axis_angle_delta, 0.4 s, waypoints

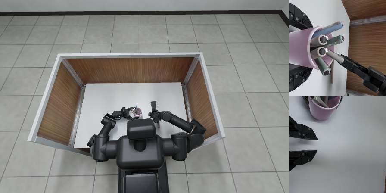R 387 -113 74, 44 9 -89, 12 -99 -4, 29. L 403 26 38, 16 -94 -31, -99 -17 0, 88. Camera -116 -19 1400, 46 -1 -89, -2 -100 0

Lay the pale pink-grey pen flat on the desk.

right position: -4.5 5.0 2.1; rotation: 0.33 -0.93 -0.15 26.1; gripper: 4.0
left gripper: 8.0
